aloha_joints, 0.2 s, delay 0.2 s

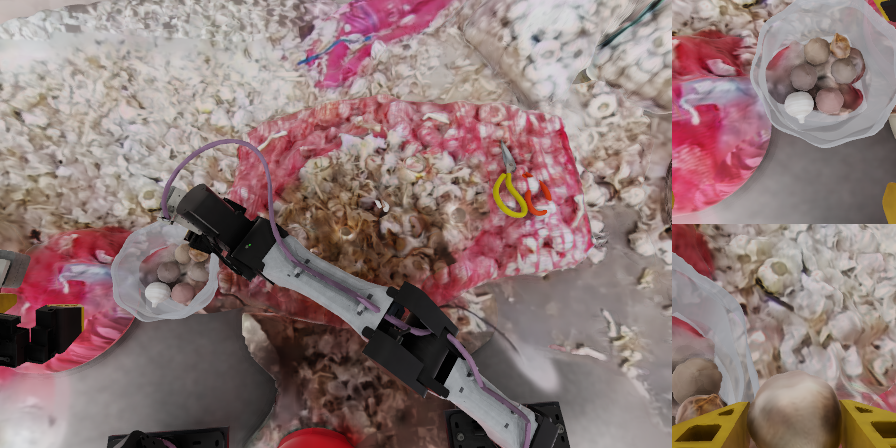R joints 53 147 127 -18 2 -14, 415 237 133, 50 60 -63, 85 -49 21, 40. L joints 36 70 73 -73 22 45, 236 398 276, 48 -11 -87, -21 -98 1, 94. Camera 143 -4 789, 34 -2 -94, -7 -100 0
[0.635, 1.214, 1.270, -1.269, 0.388, 0.784, 0.99, 0.916, 2.565, 2.210, -0.321, 0.031, -0.242, 0.42]

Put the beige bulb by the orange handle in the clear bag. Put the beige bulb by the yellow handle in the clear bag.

[0.635, 1.214, 1.270, -1.269, 0.388, 0.784, 1.00, 0.997, 2.636, 2.316, -0.194, 0.015, -0.119, 0.00]
